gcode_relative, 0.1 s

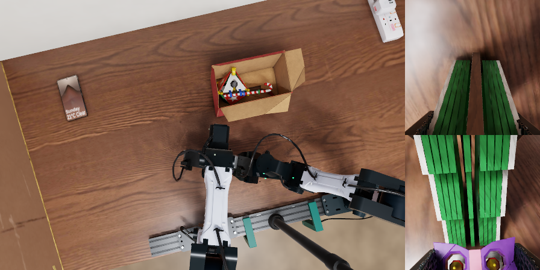R 207 116 47, 29 74 -61, 93 -35 1, 49. L 229 181 85, 1 3 -100, 94 -34 0, 46. Camera 209 220 1043, 12 -3 -99, -23 -97 0

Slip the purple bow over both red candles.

T1 G91 G1 X0.2 Y0.7 Z-2.7 A0.0 B0.0 C0.0 S4.4
T2 G91 G1 X0.0 Y0.0 Z0.0 A0.2 B-0.1 C0.0 S0.5
